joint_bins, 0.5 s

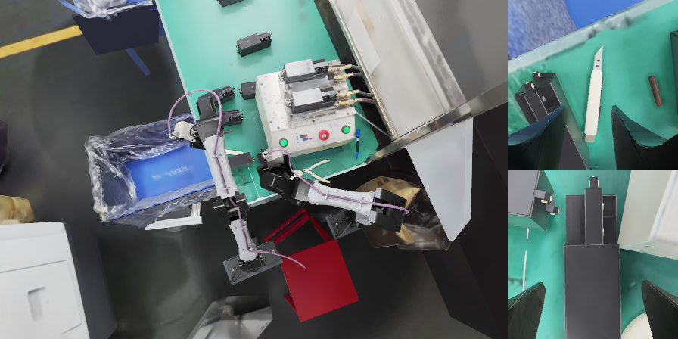R joints 50 95 59 -18 33 36, 307 22 91, 74 3 -67, 5 -100 0, 76. L joints -7 139 145 -87 -23 -69, 482 207 137, 18 37 -91, 90 -44 0, 36. Camera 172 147 1117, 15 -6 -99, -39 -92 0

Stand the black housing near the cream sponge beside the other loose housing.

129 135 118 145 128 129 219 128 128 128 128 128 128 102
